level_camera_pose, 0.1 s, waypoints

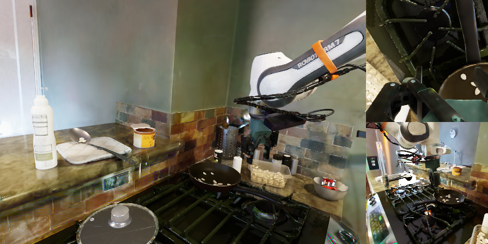R 276 254 674, 10 99 10, -90 14 -41, 71. Camera 447, 2 21 98, 100 -8 0
R569564419510599510410514459071

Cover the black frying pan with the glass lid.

R539561402508599507418510444070
